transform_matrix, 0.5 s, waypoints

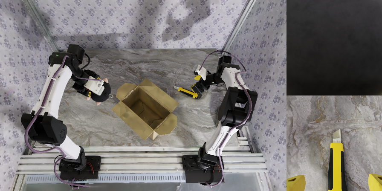R 404 -297 122, 31 59 -75, 88 -48 -1, 65. L 305 229 232, 13 -25 -96, -86 44 -24, 55. Camera -160 -5 957, 50 0 -86, -1 -100 0
right matrix: 0.366 0.878 0.308 0.404 0.652 -0.478 0.588 -0.297 0.664 -0.014 -0.748 0.122; gripper: 0.065
left matrix: -0.485 -0.864 0.133 0.305 -0.860 0.444 -0.252 0.229 0.159 -0.237 -0.958 0.232; gripper: 0.055

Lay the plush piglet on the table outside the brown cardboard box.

right matrix: 0.365 0.879 0.307 0.404 0.652 -0.477 0.589 -0.297 0.664 -0.015 -0.748 0.122
left matrix: -0.448 -0.893 -0.048 0.310 -0.873 0.448 -0.191 0.245 0.192 -0.044 -0.980 0.123; gripper: 0.050
